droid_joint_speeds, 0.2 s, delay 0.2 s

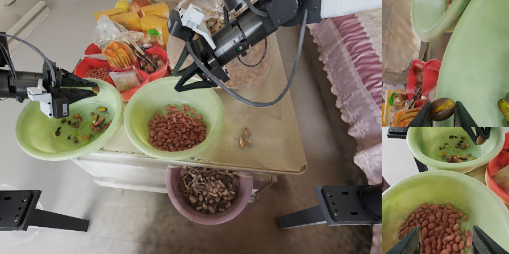R joints 48 103 77 -23 -40 -35, 222 -5 162, -16 79 -59, 99 16 -4, 43. L joints -16 79 24 16 46 98, 260 217 94, 32 -85 -43, -49 24 -84, 21. Camera -68 -20 437, 53 -2 -85, -2 -100 1

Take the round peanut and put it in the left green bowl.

[-0.03, -0.26, -0.22, -0.36, 0.26, -0.17, 0.55, -0.03, 0.02, 0.08, -0.46, -0.16, 0.10, 0.80]
